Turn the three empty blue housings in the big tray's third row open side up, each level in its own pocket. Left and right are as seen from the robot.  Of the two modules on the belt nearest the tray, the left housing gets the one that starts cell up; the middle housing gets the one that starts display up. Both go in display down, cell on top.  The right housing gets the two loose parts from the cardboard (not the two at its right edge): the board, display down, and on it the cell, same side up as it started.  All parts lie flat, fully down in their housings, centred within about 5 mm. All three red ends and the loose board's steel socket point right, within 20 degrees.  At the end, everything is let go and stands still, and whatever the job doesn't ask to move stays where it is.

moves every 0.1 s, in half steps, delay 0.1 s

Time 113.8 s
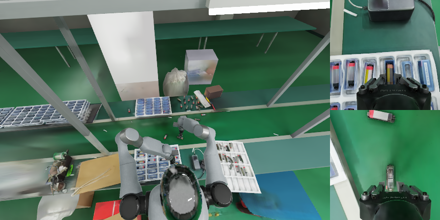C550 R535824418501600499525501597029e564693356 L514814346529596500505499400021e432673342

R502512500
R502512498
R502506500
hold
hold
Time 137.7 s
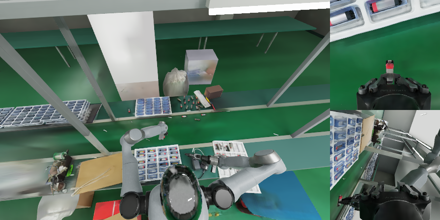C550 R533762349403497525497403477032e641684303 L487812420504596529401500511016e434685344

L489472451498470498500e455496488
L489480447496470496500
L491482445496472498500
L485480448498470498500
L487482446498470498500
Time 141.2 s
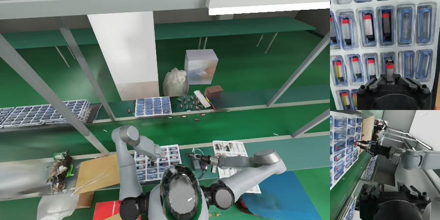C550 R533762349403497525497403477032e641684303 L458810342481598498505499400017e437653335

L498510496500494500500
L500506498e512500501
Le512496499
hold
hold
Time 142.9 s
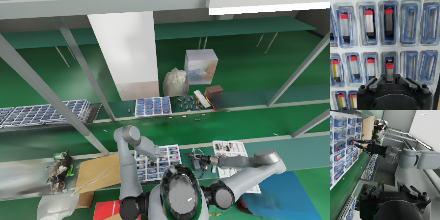C550 R533762349403497525497403477032e641684303 L456815342481598498508499400018e438656337

hold
L500500498500500500493
L500502498500500500491
L500502498500500500493
hold
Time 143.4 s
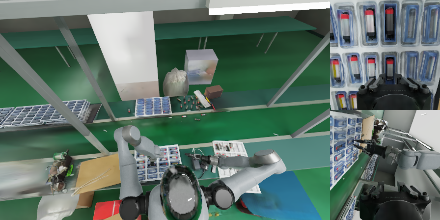C550 R533762349403497525497403477032e641684303 L456815342482598498509499400022e438656337

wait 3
L500494500
L500490500
L500486500
L500490500
L502496500
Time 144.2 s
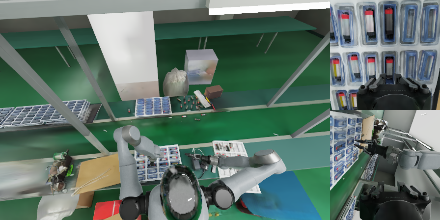C550 R533762349403497525497403477032e641684303 L456814342481598498508499400021e438655336

hold
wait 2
L498468500
L494436499
L490424503
L486428499
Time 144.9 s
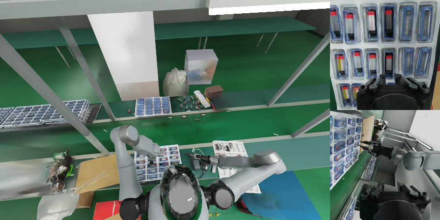C550 R533762349403497525497403477032e641684303 L455805342481598497509499400021e436648331

L480430498
L476430498e498434443
L484458498e506458464
L492488501
L496500498
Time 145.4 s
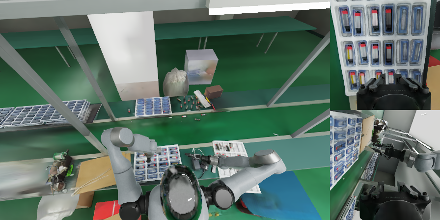C550 R533762349403497525497403477032e641684303 L452791342482598498509499400021e434635321

hold
hold
hold
hold
hold
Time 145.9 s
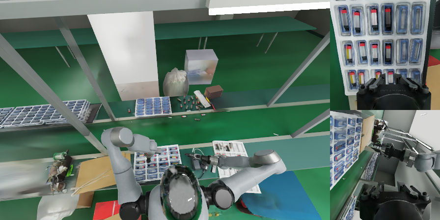C550 R533762349403497525497403477032e641684303 L452791342482598498509499400021e434635321

hold
hold
hold
hold
hold
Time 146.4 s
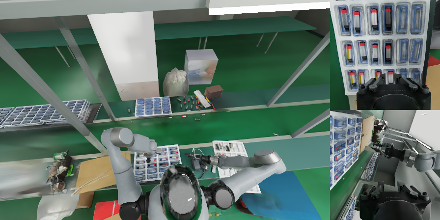C550 R533762349403497525497403477032e641684303 L451791342482598498509499400021e434634321

hold
hold
hold
hold
hold
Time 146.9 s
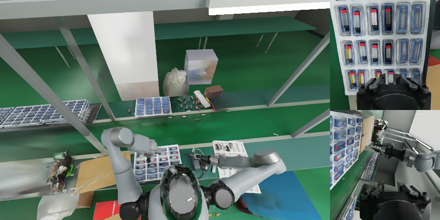C550 R533762349403497525497403477032e641684303 L451791342482598498509499400021e434634321

done
